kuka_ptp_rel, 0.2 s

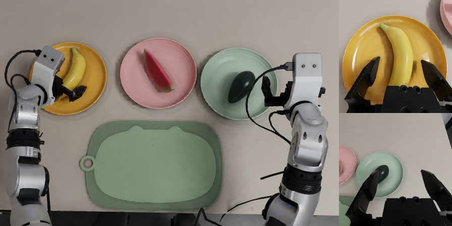R joints -46 -51 -2 17 36 69 17, 414 -287 158, 81 7 -59, 9 -100 0, 82. L joints -52 38 -16 57 -11 31 -44, 430 218 23, 61 -33 -72, -47 -88 0, 81. Camera 81 -59 932, 29 2 -96, 7 -100 0

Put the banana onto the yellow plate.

R: GRIP(82.2)
L: PTP_REL {A1 4.13, A2 6.76, A3 1.79, A4 -13.79, A5 -2.55, A6 9.16, A7 -2.47}
L: GRIP(82.2)
